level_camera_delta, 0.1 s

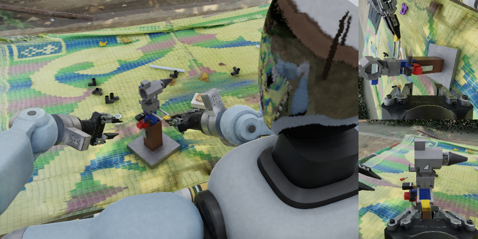R -33 684 778, -61 50 62, 72 0 70, 15. L -185 690 748, 47 58 67, -32 82 -48, 39. Camera 883, 0 66 75, 100 0 0

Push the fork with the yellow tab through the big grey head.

R500499503500500500485 L500500500500500500501
